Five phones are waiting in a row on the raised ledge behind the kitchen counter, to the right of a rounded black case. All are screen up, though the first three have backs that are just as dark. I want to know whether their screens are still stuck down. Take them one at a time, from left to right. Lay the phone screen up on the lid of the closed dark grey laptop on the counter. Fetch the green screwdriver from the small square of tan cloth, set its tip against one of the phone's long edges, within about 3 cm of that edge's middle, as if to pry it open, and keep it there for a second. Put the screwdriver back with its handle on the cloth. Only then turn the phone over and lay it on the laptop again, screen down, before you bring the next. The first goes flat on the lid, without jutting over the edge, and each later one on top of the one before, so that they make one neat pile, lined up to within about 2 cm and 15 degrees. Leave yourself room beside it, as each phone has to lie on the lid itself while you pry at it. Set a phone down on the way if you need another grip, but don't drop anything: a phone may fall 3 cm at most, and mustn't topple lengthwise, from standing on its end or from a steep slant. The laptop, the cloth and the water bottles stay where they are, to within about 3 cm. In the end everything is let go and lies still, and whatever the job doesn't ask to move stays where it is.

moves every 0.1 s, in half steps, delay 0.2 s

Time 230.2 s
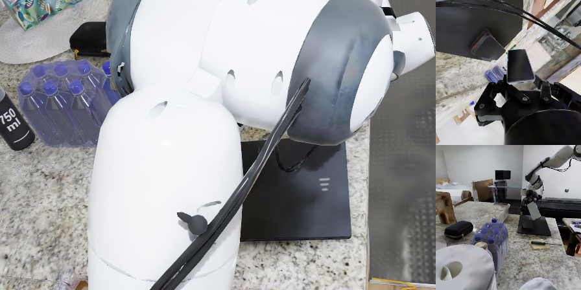C544 R464655419407536507471442424073e488556328

R450520523582476495490
R462516517561482494490
R473514512546488495490
R483510507529494495490
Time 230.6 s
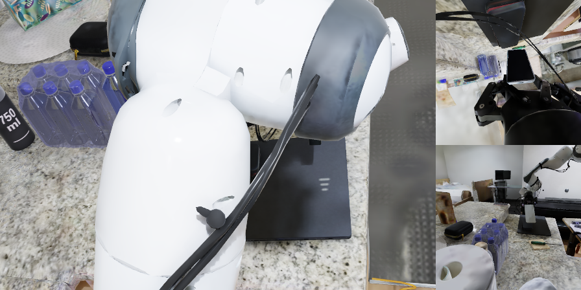C544 R455657423406534508487487402073e488558330

R490506505518498496490
R492504504511502498490
R493502502510502497490
R493502502507502498490
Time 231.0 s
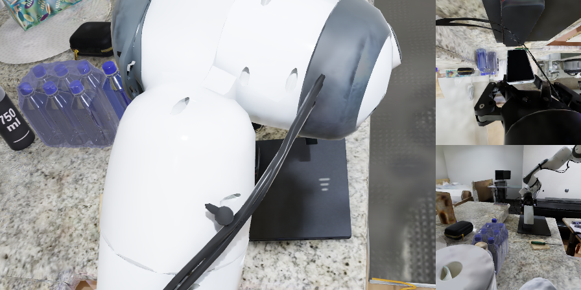C544 R453657424406534508490497401073e488559330

R493504502505502498490
R494504500
R492504497
R495502496
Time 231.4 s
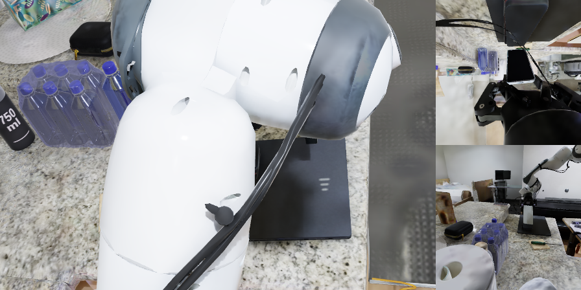C544 R453658425406533509490499401073e488559330

R498500495
R499496496
R501496496
R503494497
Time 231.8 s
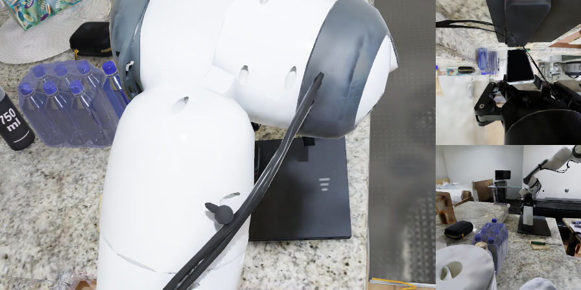C544 R452659425406534510489499401073e488558331

R503496497
R503498497
hold
hold
